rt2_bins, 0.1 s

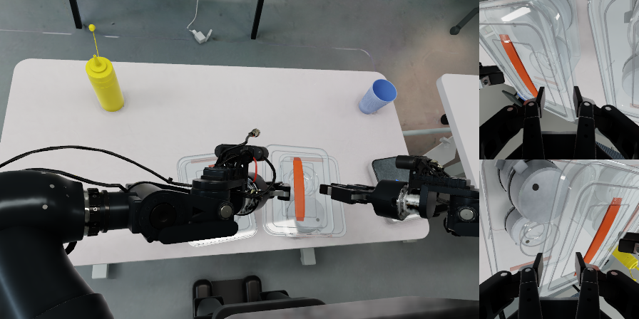R 307 -134 200, 38 53 -76, -17 85 51, 42. L 317 5 198, 30 -58 -76, 28 81 -51, 41. Camera 138 200 851, 34 -18 -92, -7 -98 17

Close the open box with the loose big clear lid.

0 128 121 127 128 128 128 137 128 120 127 128 128 128 137
